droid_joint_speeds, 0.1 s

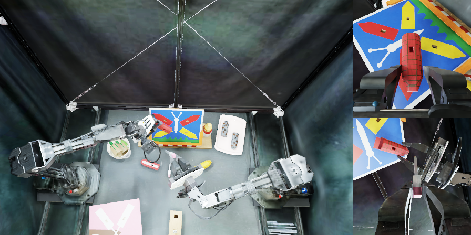R joints 18 6 14 -82 70 -53, 62 9 285, 80 55 -25, -47 83 30, 11. L joints 27 -13 26 10 28 78, 225 82 235, 40 -61 -68, -35 59 -73, 32. Camera -217 18 1244, 43 -2 -90, 2 -100 3

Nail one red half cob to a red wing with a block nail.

[-0.01, 0.14, -0.23, -0.01, 0.25, -1.30, 1.00, -0.02, 0.00, 0.01, 0.08, -0.01, -0.11, 1.00]
